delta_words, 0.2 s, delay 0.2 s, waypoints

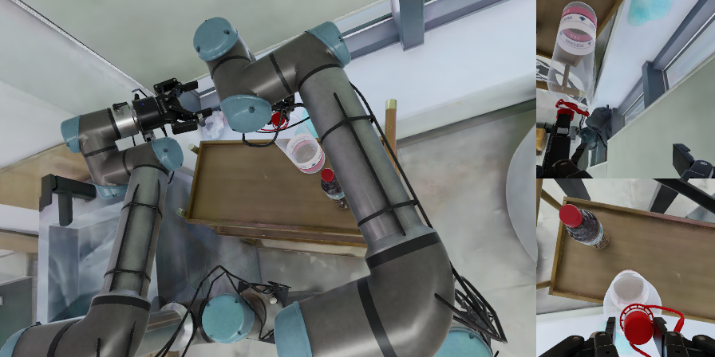R -282 768 382, -1 100 -3, -100 -1 -6, 41. L -447 703 435, 76 50 41, -47 0 88, 87. Camera 1347, -36 89 27, 93 37 0

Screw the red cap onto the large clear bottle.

R right 1 up 48 away 2 tipnear 1 open 23 L right 0 tipaway 0 open 1
